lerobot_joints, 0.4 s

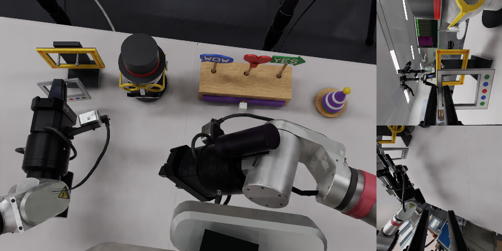R joints -46 -42 59 -116 -59 56 -3, 204 50 196, -10 63 -77, -35 -74 -57, 32. L joints -18 44 -55 -75 -90 60 31, 374 328 149, 99 7 -9, -9 -4 -100, 10. Camera 129 11 934, 24 3 -97, 13 -99 0
{"right_j1.pos": -46.5, "right_j2.pos": -41.6, "right_j3.pos": 58.9, "right_j4.pos": -115.6, "right_j5.pos": -59.3, "right_j6.pos": 55.7, "right_j7.pos": -2.6, "right_grip.pos": 37, "left_j1.pos": -17.5, "left_j2.pos": 44.3, "left_j3.pos": -54.7, "left_j4.pos": -75.2, "left_j5.pos": -90.2, "left_j6.pos": 59.9, "left_j7.pos": 31.4, "left_grip.pos": 11}

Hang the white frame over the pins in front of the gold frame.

{"right_j1.pos": -46.5, "right_j2.pos": -41.6, "right_j3.pos": 58.9, "right_j4.pos": -115.6, "right_j5.pos": -59.3, "right_j6.pos": 55.7, "right_j7.pos": -2.6, "right_grip.pos": 38, "left_j1.pos": -25.4, "left_j2.pos": 42.4, "left_j3.pos": -59.1, "left_j4.pos": -61.4, "left_j5.pos": -99.6, "left_j6.pos": 61.8, "left_j7.pos": 19.9, "left_grip.pos": 0}
